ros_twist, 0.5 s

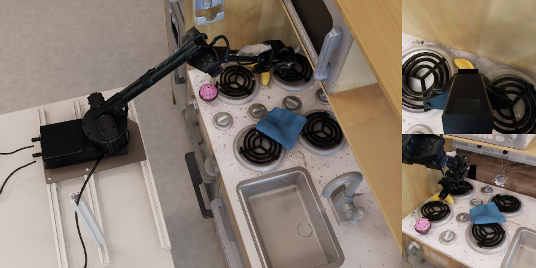R 427 180 25, -17 50 -85, 94 34 1, 23. Camera 81 -606 1148, 11 48 -87, 98 -22 0

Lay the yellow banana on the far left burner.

twist: {linear: {x: 0.001, y: 0.000, z: 0.025}, angular: {x: 0.00, y: -0.01, z: 0.00}}
gripper: {position: 0.016}
